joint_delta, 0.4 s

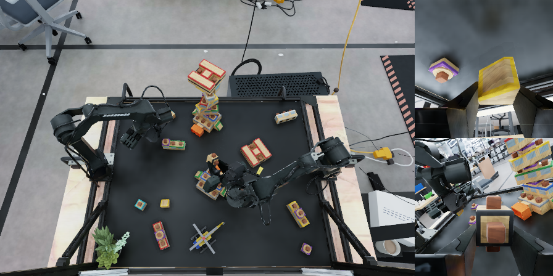R joints 22 113 59 28 72 53, -3 -2 145, 78 61 -13, 49 -74 -47, 31. L joints 33 94 55 -67 -27 58, 175 326 63, 25 44 -86, -87 50 0, 31. Camera -295 17 1010, 41 0 -91, 0 -100 0

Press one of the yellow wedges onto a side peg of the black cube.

R501528507565513490469 L500500500500500500469
